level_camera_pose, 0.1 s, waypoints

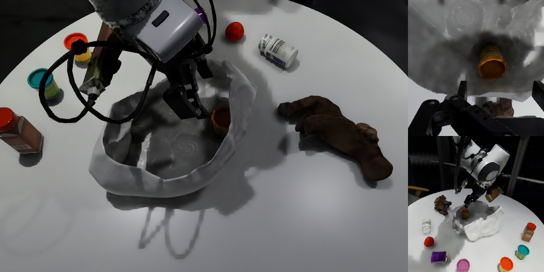R 3 436 302, 41 91 -4, 9 0 100, 77. Camera 563, 0 89 46, 100 0 0
R501609326541591496509500600077

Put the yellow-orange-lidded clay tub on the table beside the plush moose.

R503614326540592497510500600077
